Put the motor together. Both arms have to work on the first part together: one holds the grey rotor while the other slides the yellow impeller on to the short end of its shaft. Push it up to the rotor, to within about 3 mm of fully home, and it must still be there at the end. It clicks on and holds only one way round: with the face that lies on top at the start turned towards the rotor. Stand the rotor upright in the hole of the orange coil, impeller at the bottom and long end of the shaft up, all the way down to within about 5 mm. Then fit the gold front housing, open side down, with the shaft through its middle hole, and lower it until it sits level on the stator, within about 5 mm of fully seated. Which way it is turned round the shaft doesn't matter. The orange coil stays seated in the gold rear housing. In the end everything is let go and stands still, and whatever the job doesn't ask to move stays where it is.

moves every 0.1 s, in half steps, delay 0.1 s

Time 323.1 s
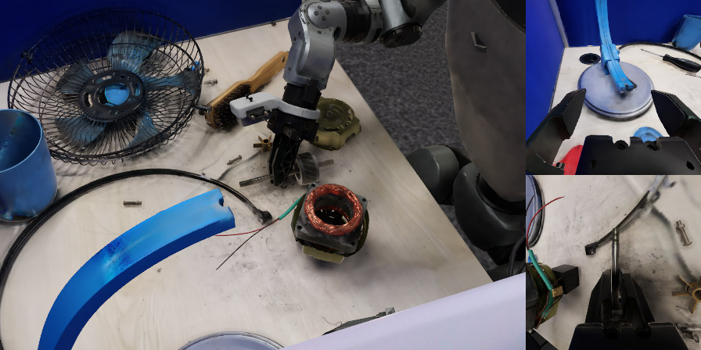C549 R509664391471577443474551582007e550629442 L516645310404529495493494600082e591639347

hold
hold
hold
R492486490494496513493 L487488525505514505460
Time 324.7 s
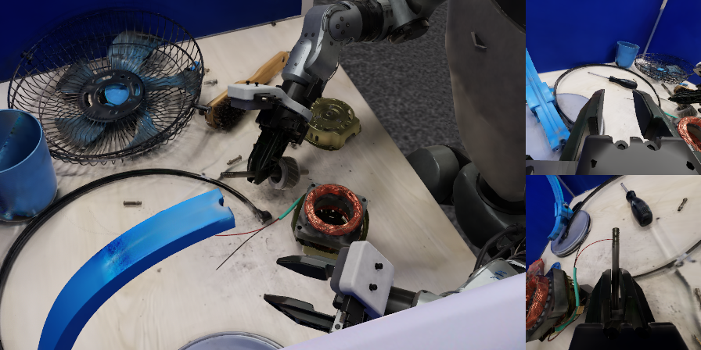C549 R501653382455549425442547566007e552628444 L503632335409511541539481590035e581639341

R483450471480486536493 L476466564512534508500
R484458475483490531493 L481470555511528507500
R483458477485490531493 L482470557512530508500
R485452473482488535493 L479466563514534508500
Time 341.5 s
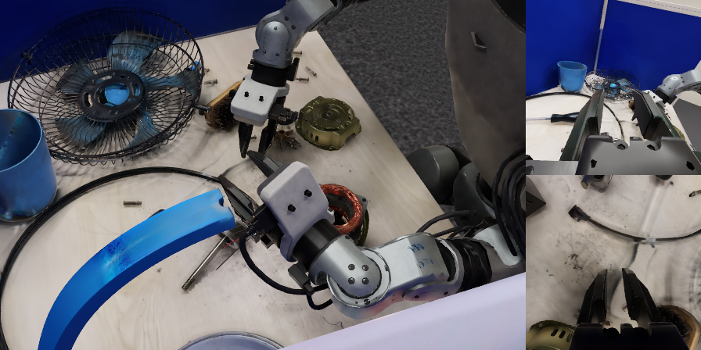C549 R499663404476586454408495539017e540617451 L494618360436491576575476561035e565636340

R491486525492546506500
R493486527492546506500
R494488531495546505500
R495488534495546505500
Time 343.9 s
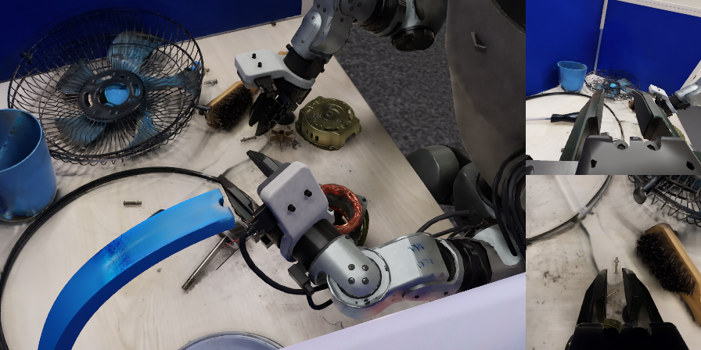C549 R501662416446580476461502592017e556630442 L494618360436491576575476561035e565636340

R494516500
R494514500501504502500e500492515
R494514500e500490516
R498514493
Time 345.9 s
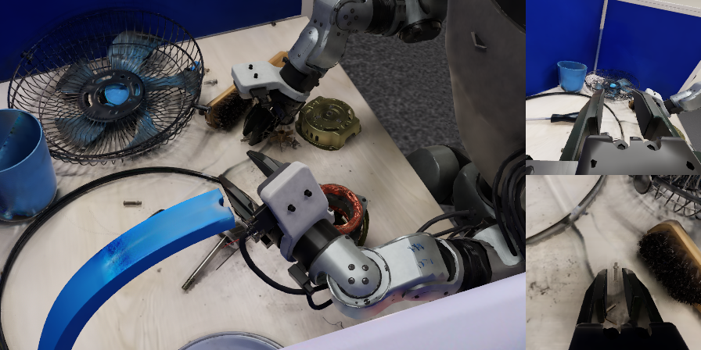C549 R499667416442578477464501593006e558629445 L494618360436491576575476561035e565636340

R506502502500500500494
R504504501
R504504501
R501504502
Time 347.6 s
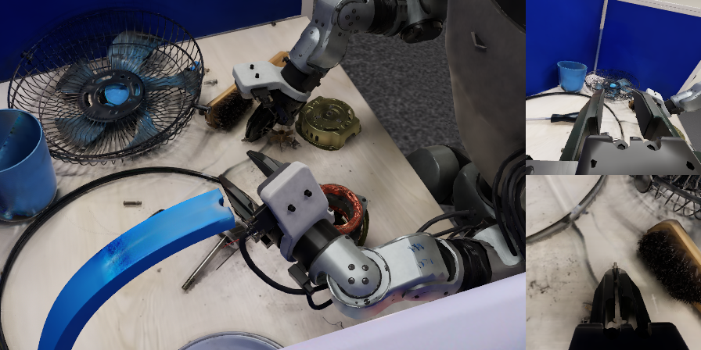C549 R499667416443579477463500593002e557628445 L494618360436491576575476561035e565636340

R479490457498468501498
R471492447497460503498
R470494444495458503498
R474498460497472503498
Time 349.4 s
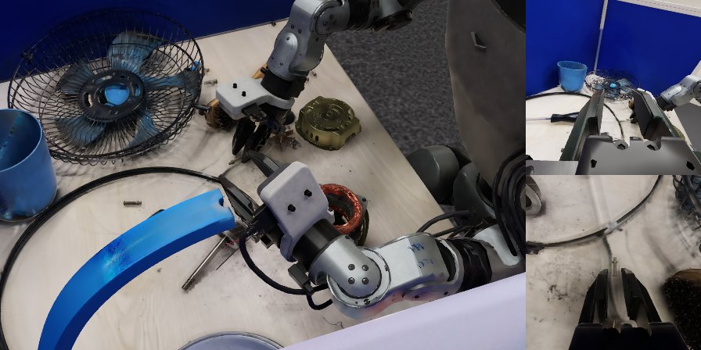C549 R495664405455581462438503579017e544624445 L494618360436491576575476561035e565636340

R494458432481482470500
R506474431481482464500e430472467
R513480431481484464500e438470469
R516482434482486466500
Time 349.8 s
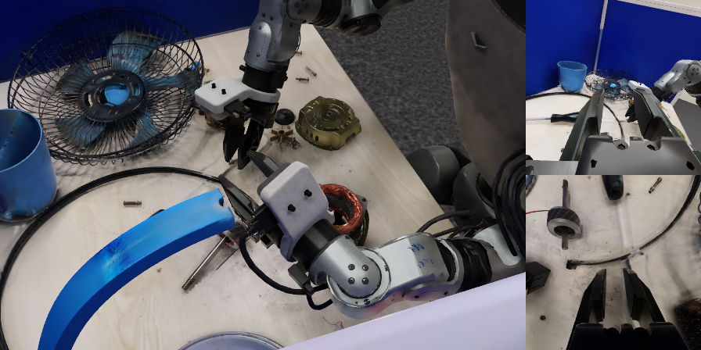C549 R495658393476583450433523570019e533622439 L494618360436491576575476561035e565636340

R508482446486492474500
R504482454489494480500
R502482461490494485500e471476484
R499480465491496489500e475474493
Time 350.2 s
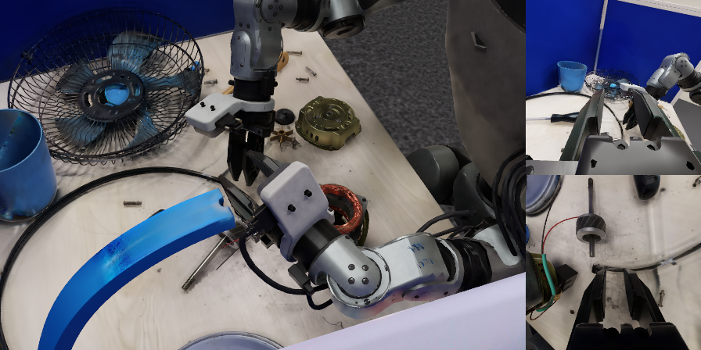C549 R498658387490584446434535566019e528619435 L494618360436491576575476561034e565636340

R496480468489498493500
R496480468489498495500
R491478473490498497500
R491476471490498497500
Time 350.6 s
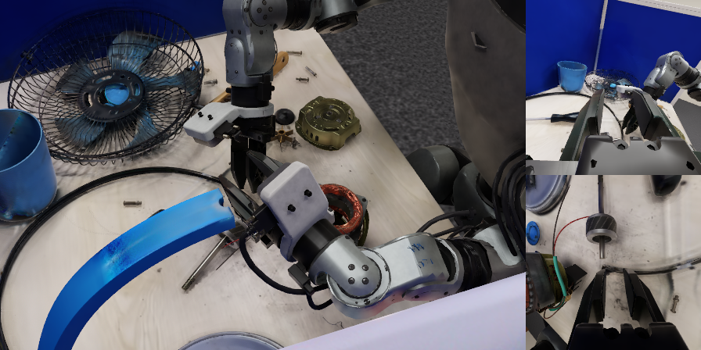C549 R499657383498583444435541564019e525616433 L494618360436491576575476561034e565636340

R491478471491500495500
R492478475490500497500e482474499
R489480478492500500500e484474506
R489480480491500502500
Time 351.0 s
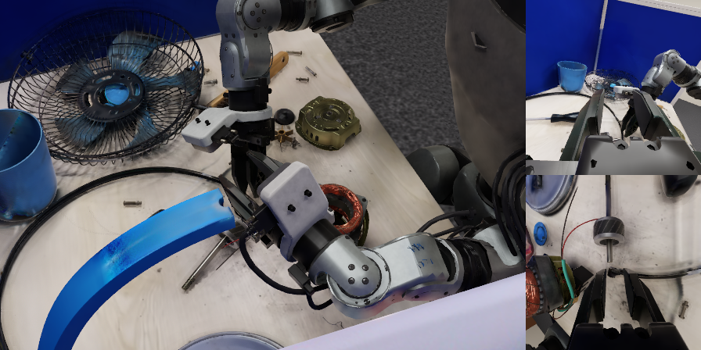C549 R500657382502583444436544563019e523615432 L494618360436491576575476561034e565636340

R489480480491500504500
R485478486492502506500
R483476485492502506500
R483476485492502506500
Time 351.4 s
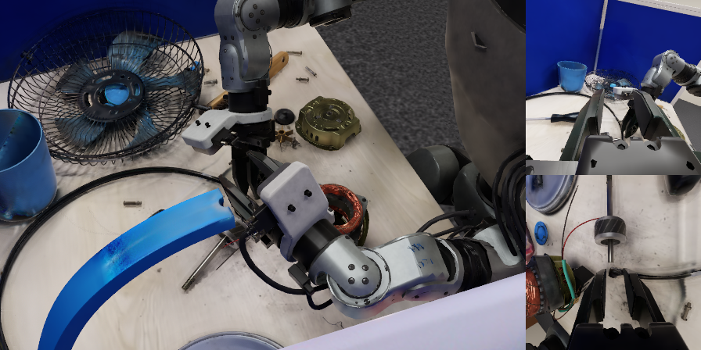C549 R500657381503582443436545562019e522613433 L494618360436491576575476561034e565636340

R487482488493502504500
R491488494
R495492497
R496496499
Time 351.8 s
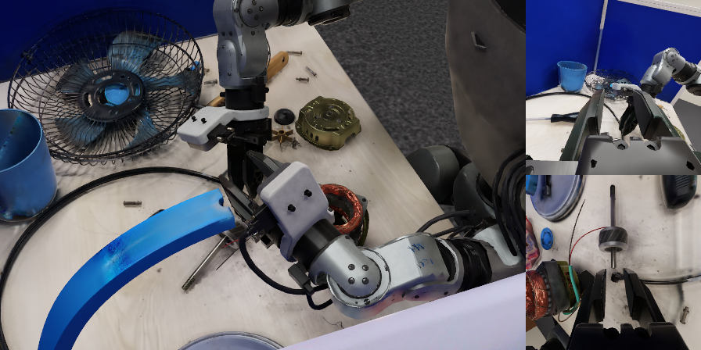C549 R499655379501581441436546561019e522613433 L494618360436491576575476561034e565636340

hold
hold
hold
R501514490
R501522482
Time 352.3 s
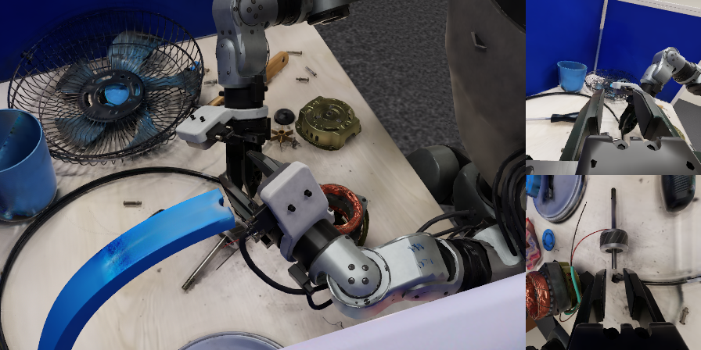C549 R499655379501580440436547561019e522613432 L494618360436491576575476561034e565636340

R500528484
R497526487
R499522489
R500520492
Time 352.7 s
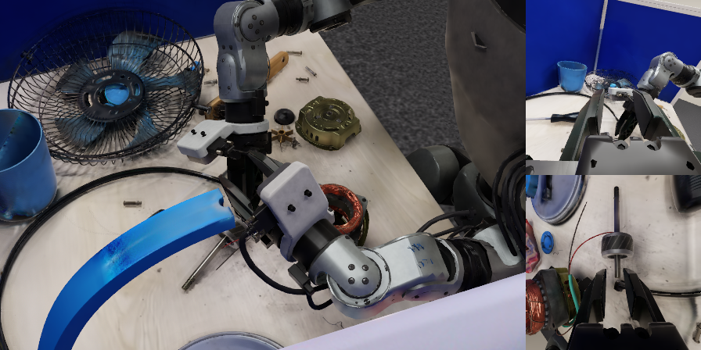C549 R499658375501580440436547561019e522614430 L494618360436491576575476561034e565636340

R500514494
R500514494e495494497
R500514494e495494497
R503516490
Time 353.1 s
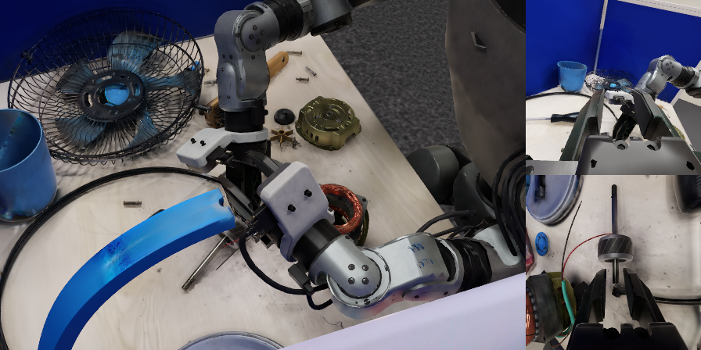C549 R498660375500580441436546562019e522614429 L494618360436491576575476561034e565636340

R505516489
R504510493
R501506498
R500504500502500501480
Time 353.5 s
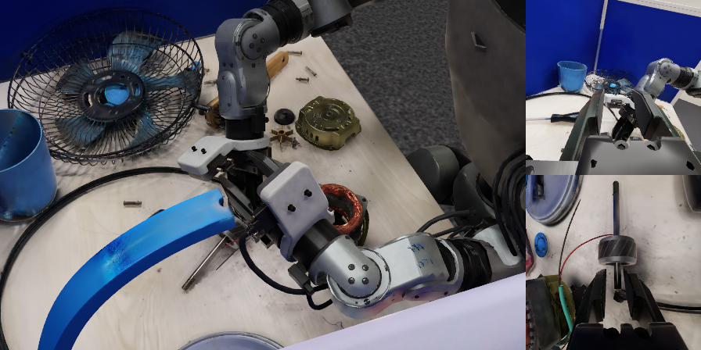C549 R499662373501580440436547561019e521614429 L494618360436491576575476561034e565636340

R500504500502500501480
R500504500502500501492
R500504500502500501493
R502502501502500501493
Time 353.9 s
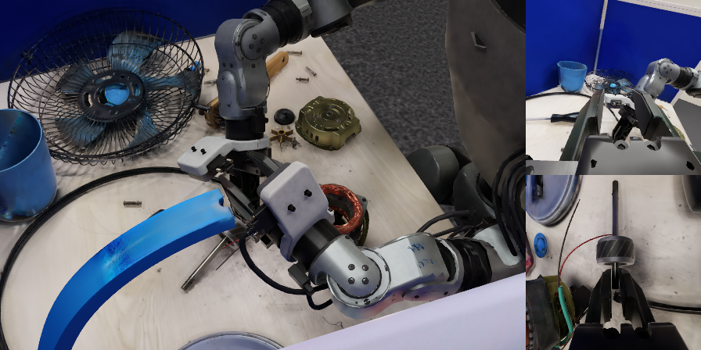C549 R499662373501580440437547562007e521614428 L494618360436491576575476561034e565636340

R502502501502500501493
hold
hold
hold
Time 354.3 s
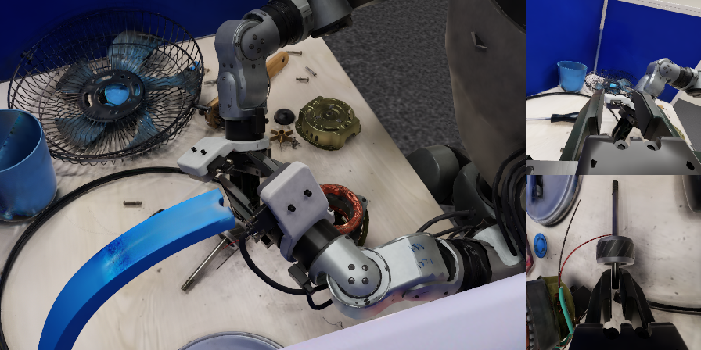C549 R499662373501580440437547562007e521614428 L494618360436491576575476561034e565636340

hold
R498500508
R495500517
R488498528
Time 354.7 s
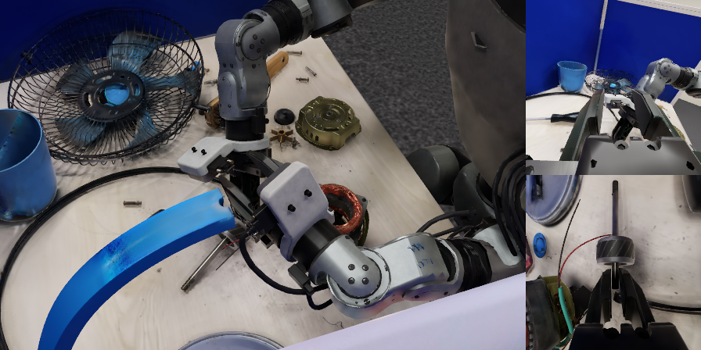C549 R499662373501580440436546562007e521614429 L494618360436491576575476561034e565636340

R483498531
R486498521
R485496517
R483494518
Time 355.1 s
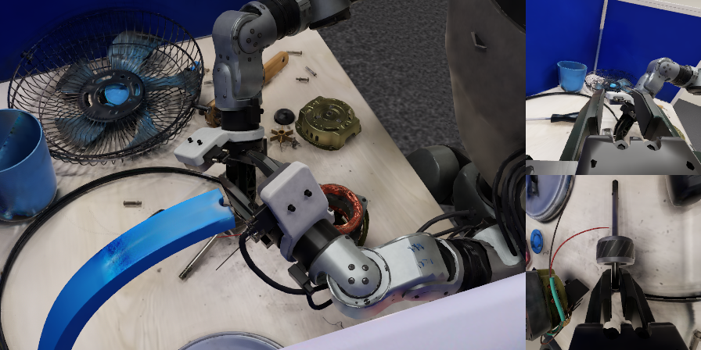C549 R497662377502580441436547561007e521613431 L494618360436491576575476561034e565636340

R481492518
R482490514
R485490508
R484484504486500513493
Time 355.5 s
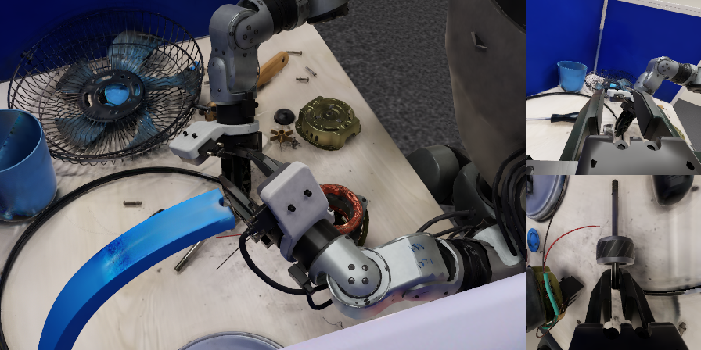C549 R496662381502581442437546562007e521612433 L494618360436491576575476561034e565636340

R484476500473500522493
R485476494476498520493
R488474484484498514493
R488476484490498508493
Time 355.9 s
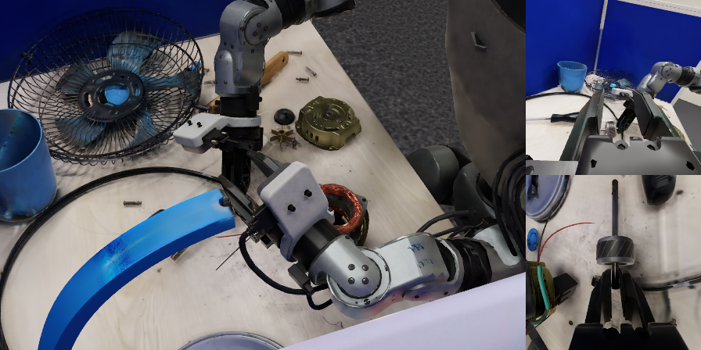C549 R495662382496577436433546559007e524612437 L494618360436491576575476561034e565636340

R490484491495500505493
R491486494495500505493
R489486493495500505493
R491488494495500505493
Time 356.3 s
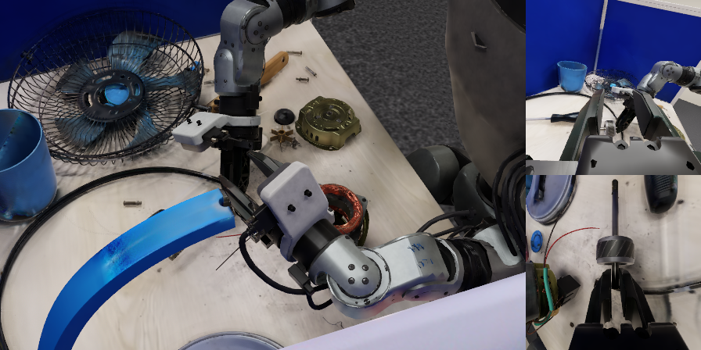C549 R494660381495575434432545558007e524612437 L494618360436491576575476561034e565636340

R495492497
R496496499
hold
hold
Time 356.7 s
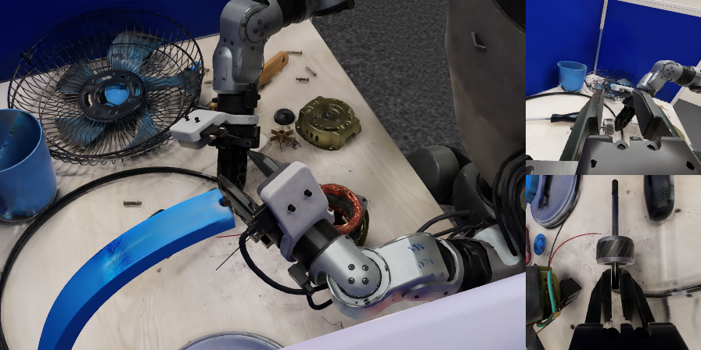C549 R493659381494574433432546557007e524612437 L494618360436491576575476561034e565636340

hold
hold
R501492496489500511493 L501502498511502491500
R500484494476500520493 L499506498520504479500
R501474490467500530493 L499506498531506471500
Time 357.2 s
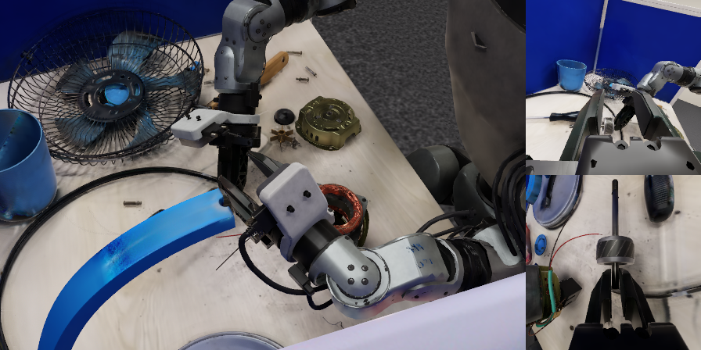C549 R494659381492572431431546556007e525613439 L494618360436492576575472560034e565635340

R498468483466498534493 L497506495531506471500
R500464484465498536493 L499506496531504469500
R500462485465500536493 L500506494531504469500
R503462488465502536493 L501504496522504481500
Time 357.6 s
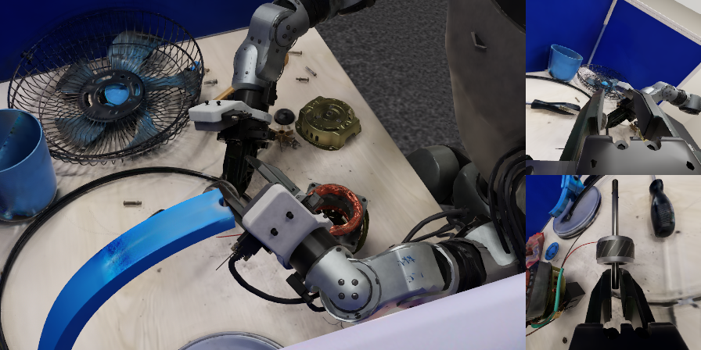C549 R494656379479552417422542546007e534617445 L494620359436490576568447550034e563635340

R503458488465502536493 L501500498513502491500
R508458488465500536493
R509458490465500536493 L499496502
R513460491468502535493 L499496502
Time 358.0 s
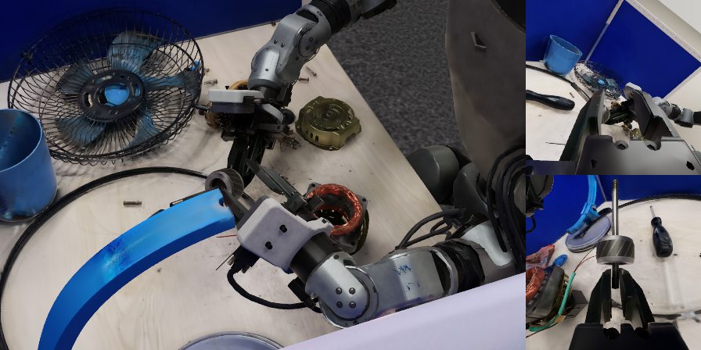C549 R495651378470532410415535540007e540620448 L494621359436489576566441547034e562635341

R512464495473502532493 L499496502
R511472499479504525493 L499496502
R509480498482502520493e527520491
R511488499486502515493
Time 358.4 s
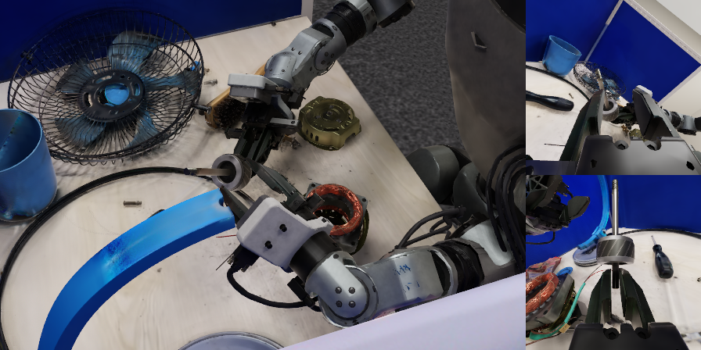C549 R496644376465510407410524536007e546624447 L494621359436488576566441546034e562634341

R510490501488502513493
R510490503489502511493
R513490499489502511493
R510494501492502508493
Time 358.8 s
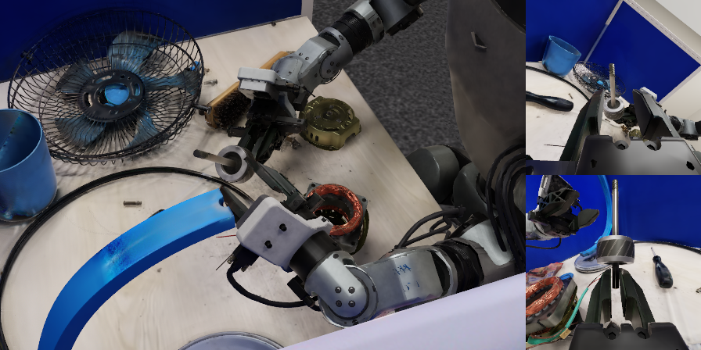C549 R497642376464502407409520535007e549626446 L494621359436488576566441546034e562634341

R508500500
R506506500
R506508500
R506506500
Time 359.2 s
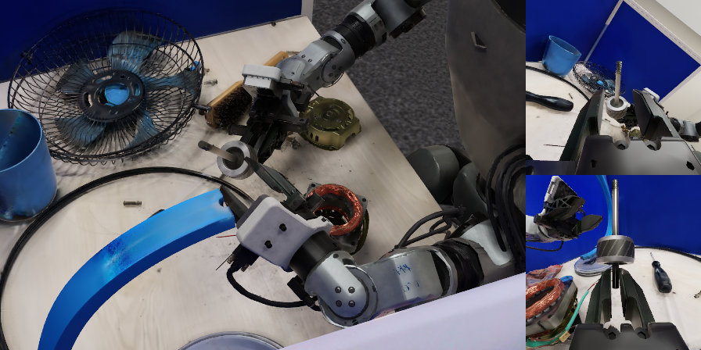C549 R497641376464498407408517535007e550627445 L494621359436488576566441546034e562634341

R507506498
R507504498
R505502497
hold
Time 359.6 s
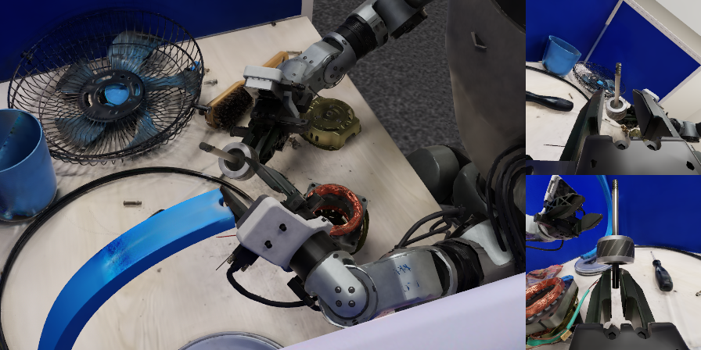C549 R498642376463498407408518536007e550627445 L494621359436488576566441546034e562634341

hold
hold
hold
hold
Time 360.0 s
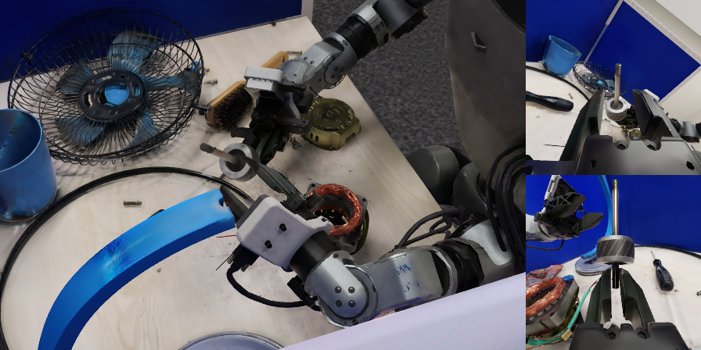C549 R498642376463498407408518536007e550627445 L494621359436488576566441546034e561634341

hold
L488498513498500499490
L479498525498500499490
L480502521498500499494
L480508520
L480506520
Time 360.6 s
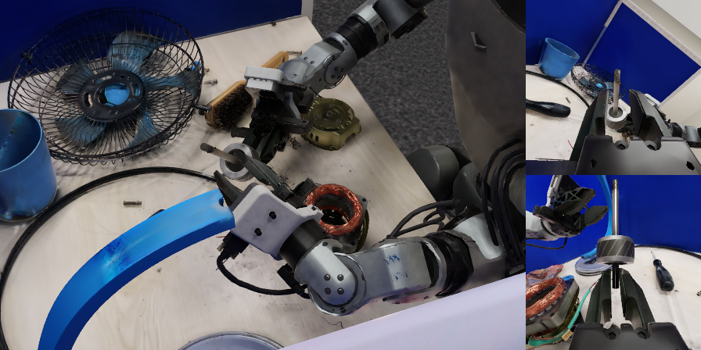C549 R498642376463498407408518536007e550627445 L491619362436487576567441546024e560634343

L483504518
L484506514
L486506513
L488504513
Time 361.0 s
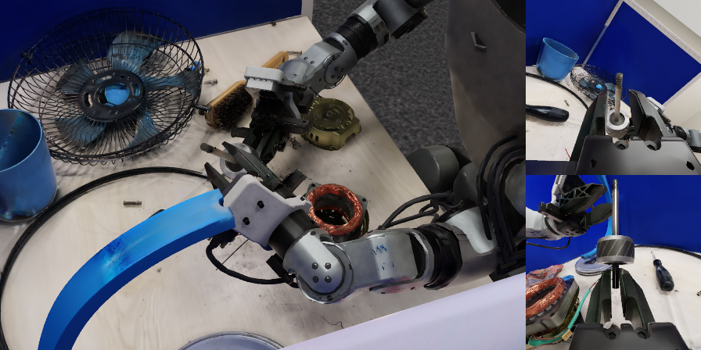C549 R498642376463498407408518536007e550627445 L488619365436487576567441546024e558633345

L488504513
L486504513
L486504513
L491504510
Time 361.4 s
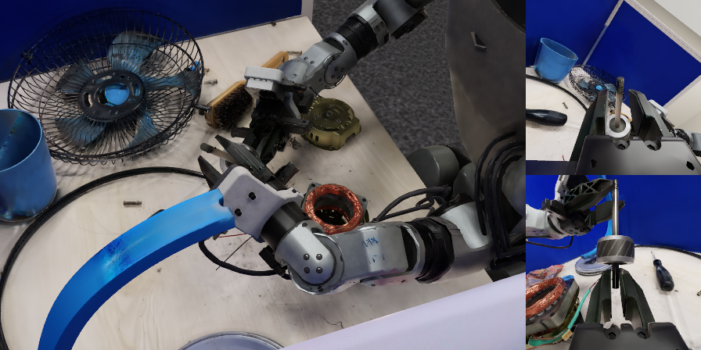C549 R498642376463498407408518536007e550627445 L486619367436487576566441546024e557633346

L494506507
L497506503
L498504501498500499476
L498504501498500499476
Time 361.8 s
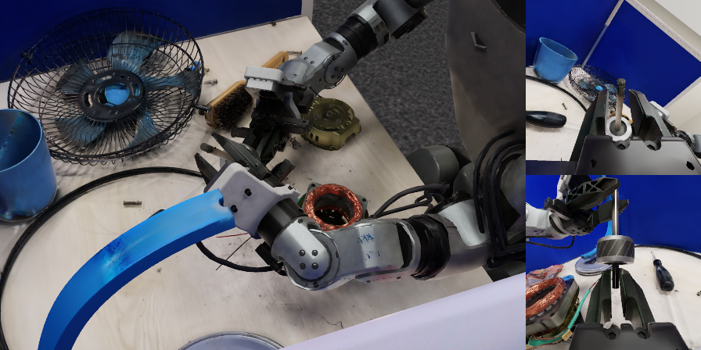C549 R498642376463498407408518536007e550627445 L485619368436488576566441546010e556633346

L498504501498500499490
L498504501498500499493
L499502502498500499493
L499502502498500499493
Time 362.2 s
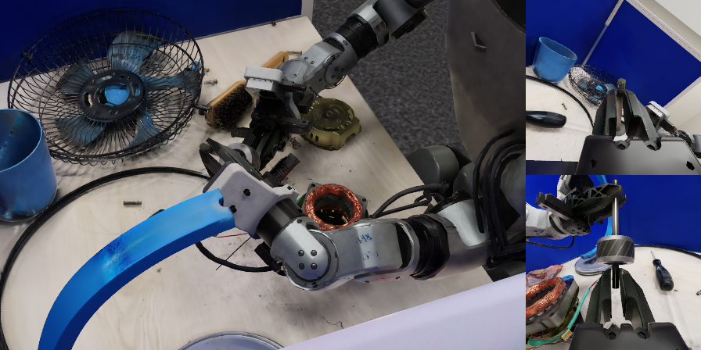C549 R498642376463498407409518536007e551627445 L485619368436488576566441546007e556632346

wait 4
R500500500500500500523
R500500500500500500523
R500502500501500498517
R498506501 L504494501
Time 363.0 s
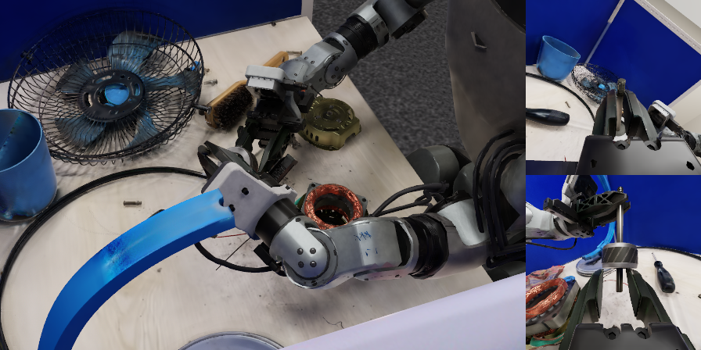C549 R498641375464497407408518535029e550627445 L485620368435491575565442549008e556632346

R498506501 L504494501
R499506502 L504494501
R499504502 L502496501
R499504502
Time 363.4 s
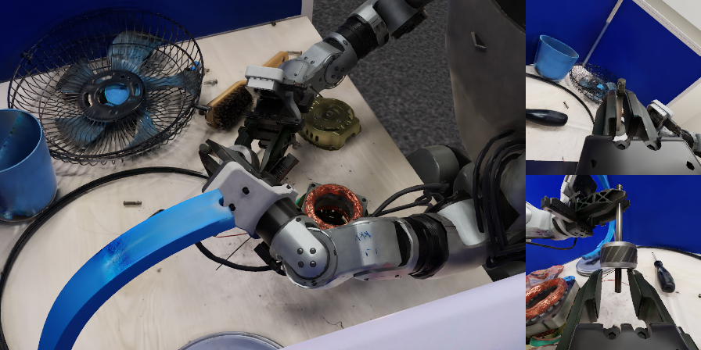C549 R498641375464497407408518535029e551627445 L485620368436489576566441547008e556632346

hold
R507504521
R514506539
R519502551
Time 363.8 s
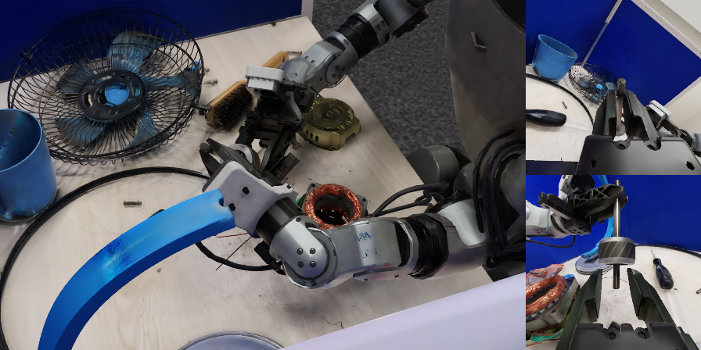C549 R499643377464499407408518536029e551626446 L485620369436489576566441547008e556632346

R519496551
R514506549507490504500 L500494506488496507493
R509514550520478510500 L498490514475492514493
R504524553528472510500 L497488518463488521493
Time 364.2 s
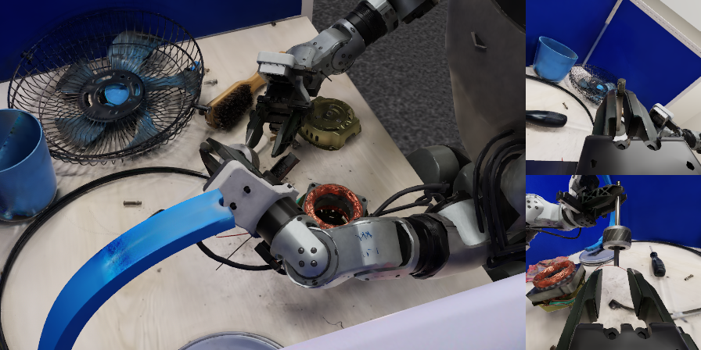C549 R502644386468502405407515532029e554623451 L485619369436490576567444549008e556633346

R504528555531472506500 L495490519461486521493
R504528555533472507500 L495488517461486523493
R506530555535472507500 L495486517463486523493
R506528555535470507500 L496486515461486523493
